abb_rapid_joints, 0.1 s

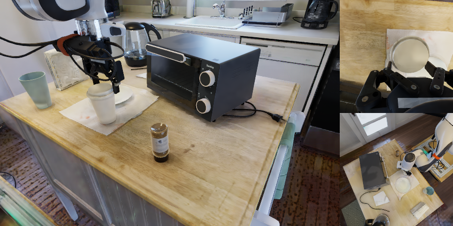R joints -8 -3 2 -151 -1 147 -5, 420 -47 106, -2 0 -100, -1 100 0, 85. Camera 14 -558 405, 70 46 -54, 53 -85 -4
MoveAbsJ [-8.2,-2.6,1.8,-150.9,-1.4,147.1,-5.4], vmax, fine, tool0;
g_MoveTo 85.0;

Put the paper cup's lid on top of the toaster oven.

MoveAbsJ [-8.2,-4.3,1.8,-152.3,-1.2,148.0,-5.7], vmax, fine, tool0;
g_MoveTo 70.5;
